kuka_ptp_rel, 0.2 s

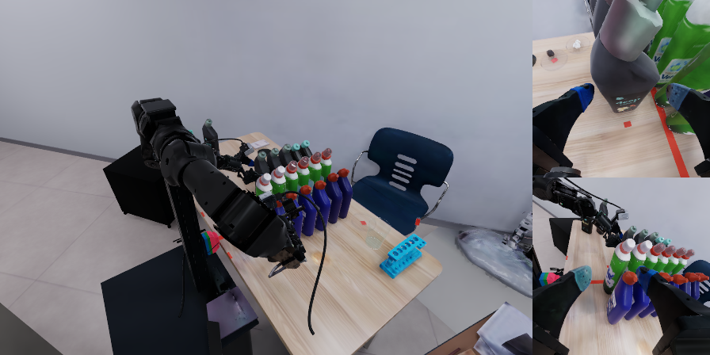R joints -27 96 -29 95 22 11 72, 190 -178 276, 33 94 -11, 90 -28 33, 57. L joints 3 -30 31 106 -25 23 26, 331 99 161, 85 -19 -50, -22 -98 0, 93. Camera -120 -639 784, 44 66 -60, 83 -55 0

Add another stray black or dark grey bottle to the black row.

R: GRIP(58.0)
L: PTP_REL {A1 6.22, A2 -3.80, A3 -2.82, A4 7.05, A5 -1.15, A6 2.02, A7 0.18}
L: GRIP(93.7)
